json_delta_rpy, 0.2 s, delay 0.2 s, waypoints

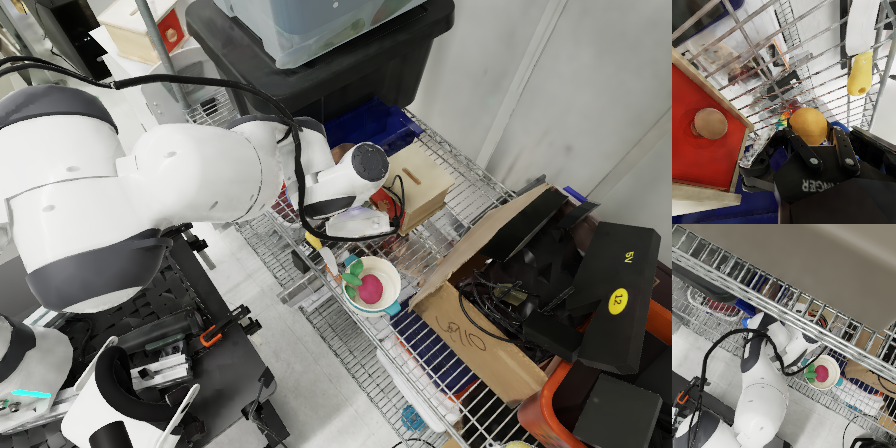R 676 8 23, 4 39 -92, -93 35 10, 53. Camera 367 -444 855, 30 42 -86, 81 -58 0

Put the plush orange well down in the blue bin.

{"arm": {"position": {"x": 5.7, "y": -12.3, "z": 37.1}, "rotation": {"roll": 0.3, "pitch": 0.1, "yaw": -0.4}, "grip": 0.16}}
